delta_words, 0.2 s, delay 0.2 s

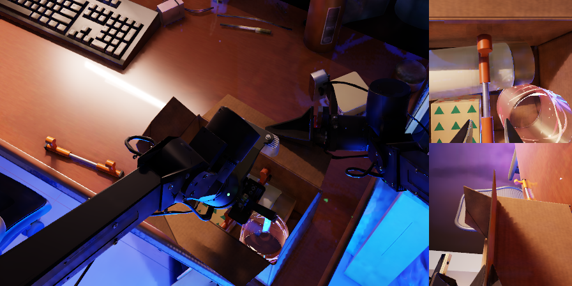R 85 741 469, -99 8 11, 10 98 15, 3. L 27 737 350, 33 90 28, 79 -10 -60, 26. Camera 874, -1 86 52, 100 2 0

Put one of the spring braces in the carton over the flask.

R right 2 away 2 tipaway 0 close 3 L left 6 up 14 near 7 tipaway 0 open 1
